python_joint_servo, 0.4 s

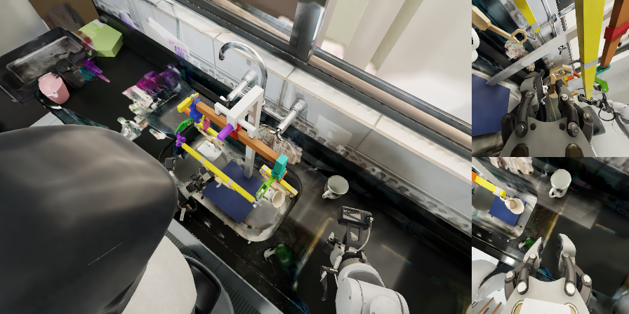R joints -44 6 55 -125 5 8 50, 417 -311 205, 58 28 -77, 43 -90 -1, 27. L joints 55 -41 0 -121 -8 4 71, 369 100 148, 95 -26 16, -25 -40 88, 19. Camera 149 -174 931, 35 28 -89, 62 -78 0
right.servo_j([-0.773, 0.104, 0.966, -2.190, 0.079, 0.134, 0.871])
right.gripper.move(0.027)
left.servo_j([0.955, -0.709, 0.006, -2.107, -0.147, 0.069, 1.244])
left.gripper.move(0.019)

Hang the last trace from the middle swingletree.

right.gripper.move(0.028)
left.gripper.move(0.010)
